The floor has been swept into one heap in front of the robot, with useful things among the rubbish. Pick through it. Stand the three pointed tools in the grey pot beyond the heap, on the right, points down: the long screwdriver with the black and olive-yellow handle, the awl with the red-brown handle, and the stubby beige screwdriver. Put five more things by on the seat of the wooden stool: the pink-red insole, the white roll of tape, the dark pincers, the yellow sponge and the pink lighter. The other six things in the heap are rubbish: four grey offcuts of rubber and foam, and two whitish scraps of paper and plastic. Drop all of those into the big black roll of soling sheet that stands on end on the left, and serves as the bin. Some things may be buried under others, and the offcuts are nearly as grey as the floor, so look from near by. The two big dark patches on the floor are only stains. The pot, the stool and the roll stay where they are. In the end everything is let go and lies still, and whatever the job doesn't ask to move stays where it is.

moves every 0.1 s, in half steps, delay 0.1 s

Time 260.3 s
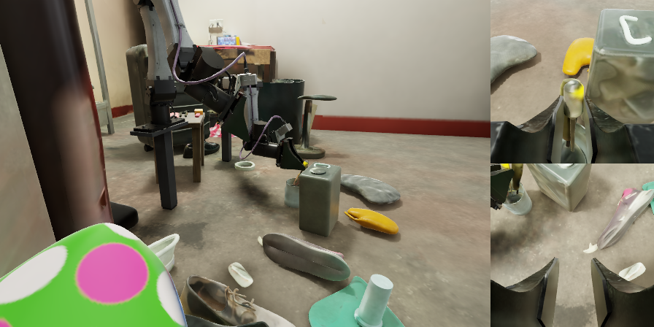C520 R500543430584554506506501400035 L553581472589502454454499411020

L500496500
hold
L500504502
L500506502
L500506502
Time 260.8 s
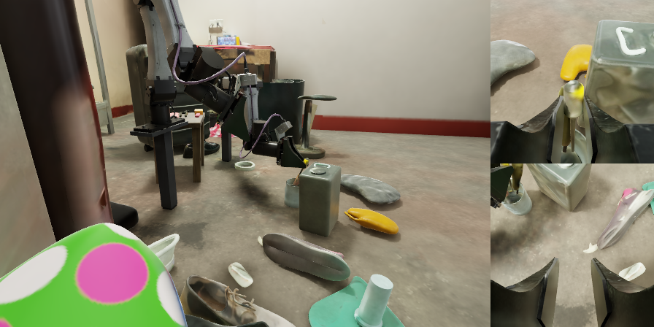C520 R500543430584554506506501400035 L553579471589500454454496411020

L500506502
L500504502
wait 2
L495522503
L489540507
L484556510
L478558513
